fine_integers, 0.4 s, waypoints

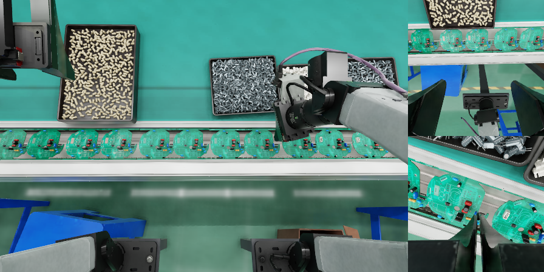R 289 -193 35, 32 23 -92, 30 -94 -13, 4. L 272 250 308, 46 -2 -89, -1 -100 1, 87. Camera 55 6 558, 41 0 -91, 0 -100 0
28897,-19303,3472,-28814,-4119,-5337,392,27151,25034,30751,30391,-168,7402,8700

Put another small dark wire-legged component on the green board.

28876,-18677,2533,-28747,-4143,-5476,138,27144,25032,30760,30389,-171,7405,8700
